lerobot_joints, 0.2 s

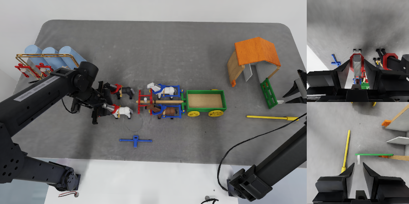R joints -41 134 122 -91 -18 -140, 331 -534 80, 1 37 -93, 99 9 5, 23. L joints -12 92 61 -53 19 -104, 272 177 72, 0 -34 -94, 100 2 0, 38. Camera 3 -16 717, 43 3 -90, 3 -100 -2
{"right_j1.pos": -41.3, "right_j2.pos": 133.5, "right_j3.pos": 121.8, "right_j4.pos": -91.0, "right_j5.pos": -17.6, "right_j6.pos": -139.9, "right_grip.pos": 25, "left_j1.pos": -12.1, "left_j2.pos": 91.9, "left_j3.pos": 61.2, "left_j4.pos": -53.1, "left_j5.pos": 19.2, "left_j6.pos": -104.5, "left_grip.pos": 42}

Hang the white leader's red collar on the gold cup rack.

{"right_j1.pos": -41.3, "right_j2.pos": 133.5, "right_j3.pos": 121.8, "right_j4.pos": -91.0, "right_j5.pos": -17.6, "right_j6.pos": -139.9, "right_grip.pos": 25, "left_j1.pos": -10.6, "left_j2.pos": 91.3, "left_j3.pos": 62.7, "left_j4.pos": -55.8, "left_j5.pos": 19.7, "left_j6.pos": -103.0, "left_grip.pos": 29}
